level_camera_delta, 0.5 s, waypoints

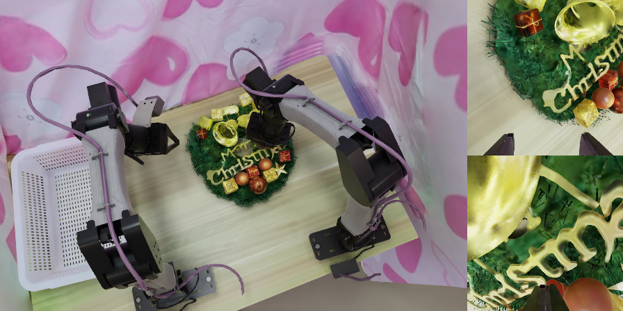R 64 964 321, -18 97 -17, 95 13 -29, 0. L -160 868 295, 51 84 19, 86 -50 -10, 35. Camera 1054, -1 96 29, 100 1 0

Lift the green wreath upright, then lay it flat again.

R563483549500446565500 L536575518484507463500
